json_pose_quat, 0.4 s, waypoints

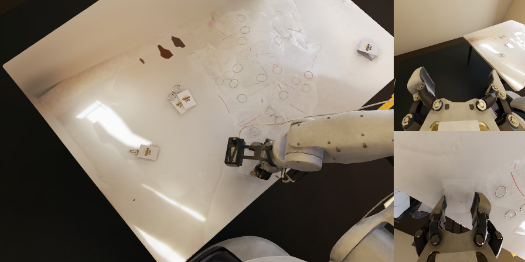R 294 -259 12, 23 21 -95, 68 -74 0, 58. L 357 446 318, 89 -37 -26, -39 -92 0, 126. Camera 191 10 1061, 24 -18 -95, -59 -81 0
{"right": {"position": [0.294, -0.259, 0.012], "rotation": [0.058, -0.920, -0.359, -0.148], "gripper": 0.058}, "left": {"position": [0.357, 0.446, 0.318], "rotation": [0.118, 0.778, -0.157, 0.597], "gripper": 0.126}}

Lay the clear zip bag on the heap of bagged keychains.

{"right": {"position": [0.294, -0.259, 0.016], "rotation": [0.060, -0.921, -0.356, -0.145], "gripper": 0.051}}
